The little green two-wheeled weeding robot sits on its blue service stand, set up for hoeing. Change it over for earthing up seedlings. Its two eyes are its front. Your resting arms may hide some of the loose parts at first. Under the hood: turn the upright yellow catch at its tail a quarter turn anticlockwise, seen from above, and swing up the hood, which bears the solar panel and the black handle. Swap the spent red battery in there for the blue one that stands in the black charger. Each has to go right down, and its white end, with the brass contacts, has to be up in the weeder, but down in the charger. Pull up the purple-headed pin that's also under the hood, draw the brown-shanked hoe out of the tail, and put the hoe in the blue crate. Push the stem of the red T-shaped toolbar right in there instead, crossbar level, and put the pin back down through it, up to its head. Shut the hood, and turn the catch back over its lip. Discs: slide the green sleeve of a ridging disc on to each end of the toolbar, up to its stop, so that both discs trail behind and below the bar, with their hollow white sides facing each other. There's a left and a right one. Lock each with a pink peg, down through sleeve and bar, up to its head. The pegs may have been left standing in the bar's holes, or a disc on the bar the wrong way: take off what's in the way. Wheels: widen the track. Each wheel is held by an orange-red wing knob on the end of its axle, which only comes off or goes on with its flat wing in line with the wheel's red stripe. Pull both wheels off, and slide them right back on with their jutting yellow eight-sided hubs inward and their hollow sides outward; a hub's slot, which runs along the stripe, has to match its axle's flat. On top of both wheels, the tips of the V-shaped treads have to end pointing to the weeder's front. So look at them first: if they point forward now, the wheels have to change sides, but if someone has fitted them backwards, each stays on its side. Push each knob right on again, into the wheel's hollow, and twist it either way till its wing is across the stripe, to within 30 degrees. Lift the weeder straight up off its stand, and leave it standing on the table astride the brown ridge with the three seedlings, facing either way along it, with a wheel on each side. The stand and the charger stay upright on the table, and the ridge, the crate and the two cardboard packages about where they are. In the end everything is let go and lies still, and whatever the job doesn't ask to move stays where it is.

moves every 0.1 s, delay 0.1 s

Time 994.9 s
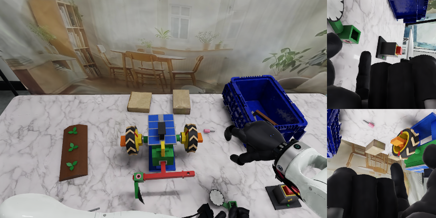C548 R551626326446583508506514401041e617587215 L556669295509567574599488499038e438610270

L505506496502502502500
L505506496502502502500
L505506496502502502500
L504506496502502501500
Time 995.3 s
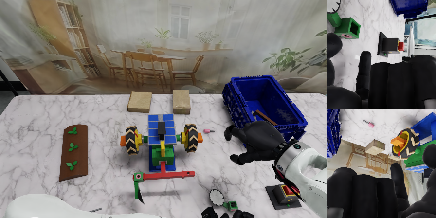C548 R551626326446583508506514401041e617587215 L558671294509565576599490496038e441610269

L502504497
L500503498
L500502498
L500501498
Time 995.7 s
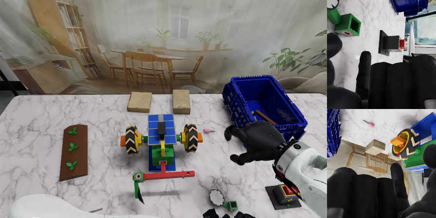C548 R551626326446583508506514401041e617587215 L558672293510564576599491495038e442610269

hold
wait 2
L501504508
L502509516
L501509521
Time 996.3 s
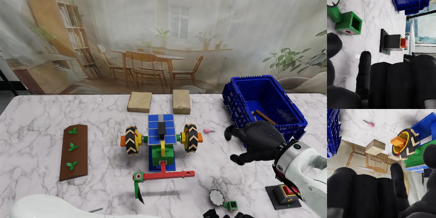C548 R551626326446583508506514401041e617587215 L559674295511564576599491494039e443610269

L501506520
L501504514
L501502510
L500501506501499500483
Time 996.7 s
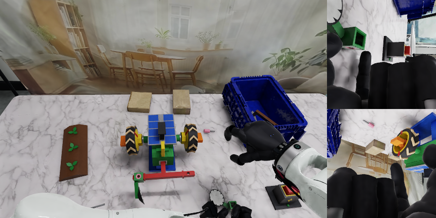C548 R551626326446583508506514401041e617587215 L559676300510564576599491494039e445610270

L500499504501499500483
L500499503501499500493
L500499502
hold
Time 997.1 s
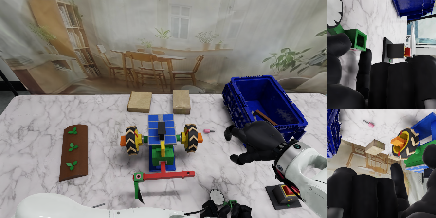C548 R551626326446583508506514401041e617587215 L559676301510563577599491495024e445610270

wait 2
L500500501500500500488
L500500500500500500488
L500500500500500500494
L500500500500500500494
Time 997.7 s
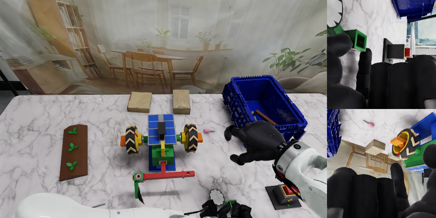C548 R551626326446583508506514401041e617587215 L559676301510563577599491495022e445610270

L500500500500500500494
L500491500500500500504
L500482500
L501477501
L500476501
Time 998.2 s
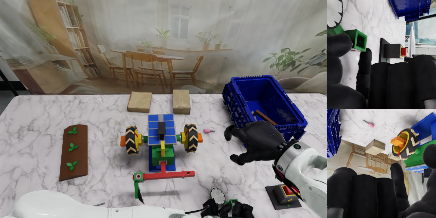C548 R551626326446583508506514401041e617587215 L559671301509563577599491495022e444609271

L500485501
L500494501
hold
hold
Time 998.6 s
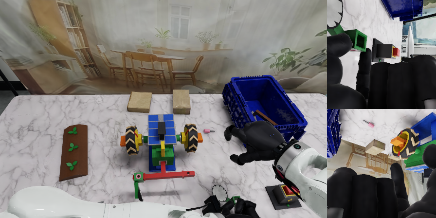C548 R551626326446583508506514401041e617587215 L559667301510563577599491495022e441608272

L494497504495496495500
L490494507491491491500
L488493508490489489500
L489493506490489488500
L488493507490490488500
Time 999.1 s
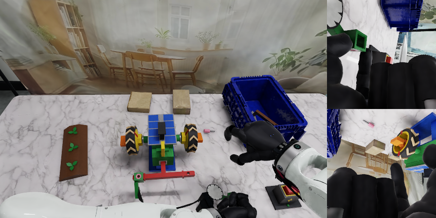C548 R551626326446583508506514401041e617587215 L555664304510571569597476511022e437610269

L487493507489490489500
L488493507489489488500
L490493506490489488500
L490494505490490489500
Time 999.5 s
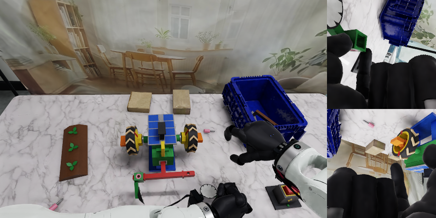C548 R551626326446583508506514401041e617587215 L550661307512579560588464529022e432613264

L490493505490490488500
L490493505490489488500
L491495505490489488500
L491495505490490488500
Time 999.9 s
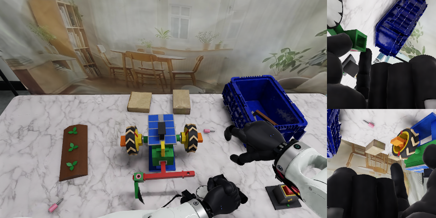C548 R551626326446583508506514401041e617587215 L546658310518584550575455548022e430615259

L491495505490490489500
L491494505490489489500
L492494505490489488500
L492495505490489488500
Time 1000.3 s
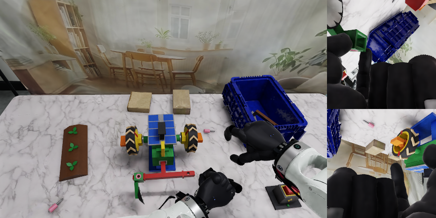C548 R551626326446583508506514401041e617587215 L543656312525587541559452565022e429617254

L492495505490490488500
L492494504490490488500
L491494505490489489500
L492494504490489488500
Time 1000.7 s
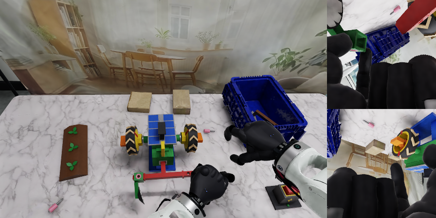C548 R551626326446583508506514401041e617587215 L539654314534588533540455579022e429619249

L493494504490489488500
L494494504490490488500
L494494504490490488500
L494495504491489488500e508506480
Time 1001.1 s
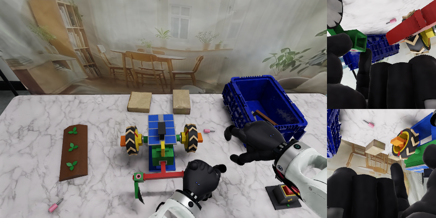C548 R551626326446583508506514401041e617587215 L536652316545586526520462590022e430621243

L495495504491489488500e510507479
L495496503490489488500
L495496503490489488500
L495496502490489488500
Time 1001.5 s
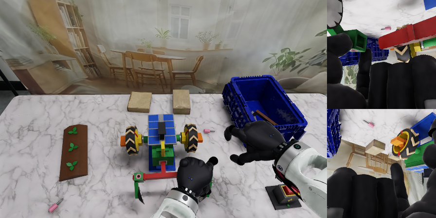C548 R551626326446583508506514401041e617587215 L534651317555580522500473596022e433623236

L495497502491490489500
L494498501494493493500
L493498500497497497500e505502483
L493499500499498498500e503501484
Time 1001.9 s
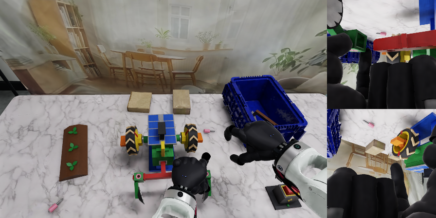C548 R551626326446583508506514401041e617587215 L532650318561576521489482598022e435624231

L492500500498497497500
L494500500498498498500
L496499500
hold
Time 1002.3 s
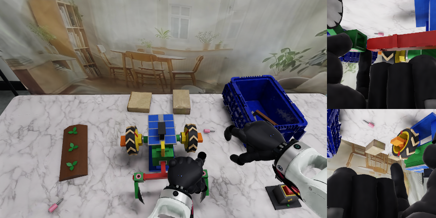C548 R551626326446583508506514401041e617587215 L530650318563575521486484598022e436624228

hold
hold
L497498501500499498500
L495495503499498495500
L492496502500499497500
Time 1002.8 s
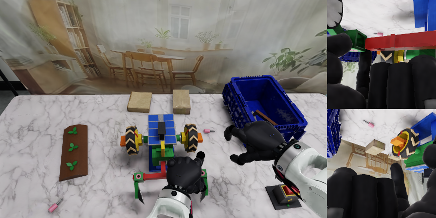C548 R551626326446583508506514401041e617587215 L529649318565573521484486598022e435624227

L490499500
L489501499
L489500499
L488500500e493499491
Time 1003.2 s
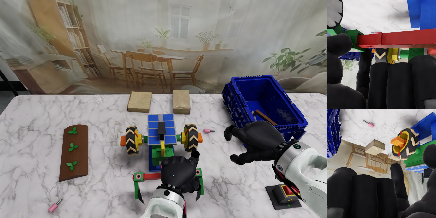C548 R551626326446583508506514401041e617587215 L525649318565573521484486598022e432624225

L488500500e494499491
L489500499
L491500499
L495500500
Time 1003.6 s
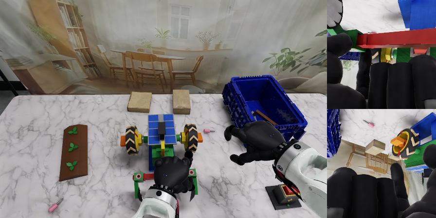C548 R551626326446583508506514401041e617587215 L520649318565573521484486598022e430623223

L495500500
L494499500
L493499499
L495499500
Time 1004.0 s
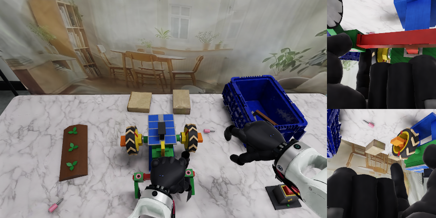C548 R551626326446583508506514401041e617587215 L518649318565573521484486598022e428623222

L497500500
hold
hold
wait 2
L499500501500500500524
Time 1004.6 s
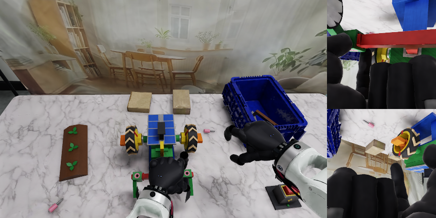C548 R551626326446583508506514401041e617587215 L518649317565573521484486598022e427623222

L499500501500500500524
L500500501500500500512
hold
hold
